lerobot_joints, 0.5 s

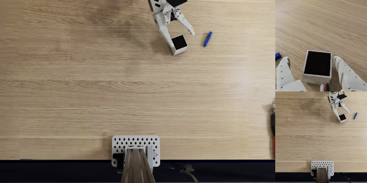R joints -24 -3 68 -36 95, 227 106 56, 80 35 -48, 42 -91 3, 57. Camera 492 -1 777, -16 1 -99, -3 100 1
{"j1.pos": -23.9, "j2.pos": -3.2, "j3.pos": 67.6, "j4.pos": -36.2, "j5.pos": 94.8, "grip.pos": 49}

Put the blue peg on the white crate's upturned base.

{"j1.pos": -31.0, "j2.pos": -11.2, "j3.pos": 41.7, "j4.pos": 14.7, "j5.pos": 83.3, "grip.pos": 50}
